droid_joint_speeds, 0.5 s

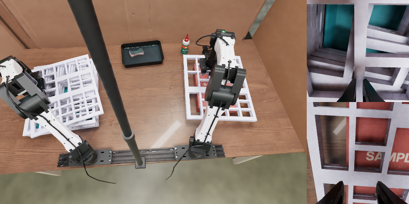R joints -15 112 101 -78 -3 -14, 370 -343 151, 5 0 -100, -3 -100 0, 38. L joints 39 122 103 -70 1 21, 323 511 100, 4 -1 -100, 31 -95 2, 8. Camera -162 -45 873, 47 -2 -88, -5 -100 -1

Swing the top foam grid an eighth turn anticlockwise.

[0.28, -0.02, 0.09, -0.11, 0.02, 0.26, 0.59, 0.01, -0.20, -0.30, 0.11, -0.03, -0.50, 1.00]
